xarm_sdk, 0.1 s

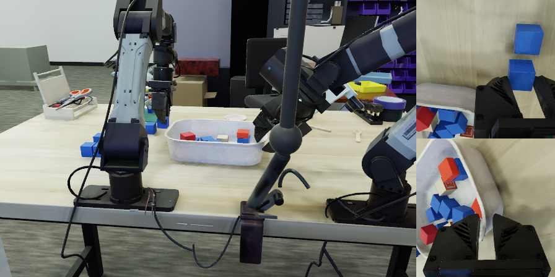R 193 -28 58, 62 32 -72, -40 -66 -64, 17. L 390 269 53, -14 2 -99, 99 0 -14, 31. Camera -547 22 349, 93 10 -36, 11 -99 0
right.set_servo_cartesian([193.2, -27.6, 57.9, -138.3, -16.1, -45.2])
right.set_gripper_position(151)
left.set_servo_cartesian([390.0, 268.9, 52.6, -172.1, -1.3, 89.5])
left.set_gripper_position(280)

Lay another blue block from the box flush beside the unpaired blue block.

right.set_servo_cartesian([193.1, -27.6, 57.7, -138.3, -16.1, -45.1])
right.set_gripper_position(145)
left.set_servo_cartesian([396.5, 265.2, 44.2, -174.0, -0.1, 91.1])
left.set_gripper_position(164)
